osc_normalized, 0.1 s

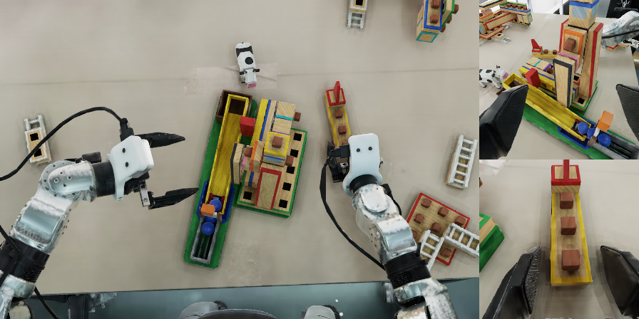R 395 -197 12, 86 11 -49, 12 -99 -1, 54. L 306 81 193, 25 -92 -31, -96 -26 0, 78. Camera 78 5 928, 31 -1 -95, -2 -100 0

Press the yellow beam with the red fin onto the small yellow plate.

[0.005, -0.005, 0.008, -0.002, -0.005, -0.007, -0.36, 0.000, 0.000, 0.000, 0.000, 0.000, 0.000, -0.90]
